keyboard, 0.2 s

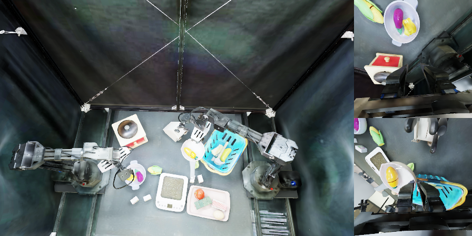R 132 1051 373, -11 97 -20, 53 23 81, 4. L -283 1067 272, -11 99 10, -78 -2 -63, 36. Camera 1235, 2 90 43, 100 -2 0

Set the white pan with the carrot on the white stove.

R> a15 f8 s23 q2 x4 L> x1
